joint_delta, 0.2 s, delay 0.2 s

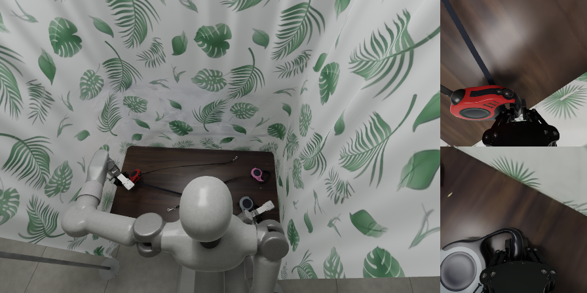R joints -42 -2 -16 -126 41 14 -74, 200 -271 19, 30 -48 -82, -85 -53 0, 24. L joints -61 74 80 -67 9 -44 -69, 350 523 90, -6 -9 -99, -81 58 0, 13. Camera -143 -15 1388, 51 -1 -86, 2 -100 2

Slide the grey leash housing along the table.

R500502503497500501500476 L500500500500500500500487
